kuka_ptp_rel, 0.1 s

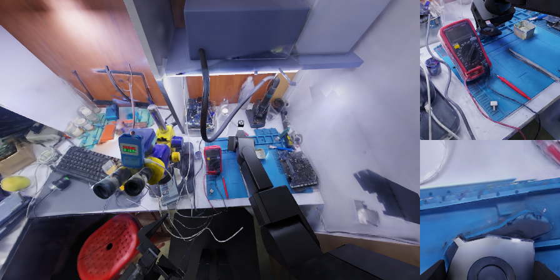R joints -9 -4 16 -75 -1 -18 56, 559 -103 47, 49 -1 -87, -2 -100 0, 56. L joints -28 -48 -77 123 5 51 11, 192 112 202, 80 -50 -32, -53 -85 0, 100. Torso joints 0. Base. Camera 219 22 654, 51 2 -86, 3 -100 0

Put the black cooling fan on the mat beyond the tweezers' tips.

R: PTP_REL {A1 0.00, A2 0.00, A3 0.00, A4 0.70, A5 -0.07, A6 -0.05, A7 -0.44}
R: GRIP(15.6)
L: GRIP(99.4)
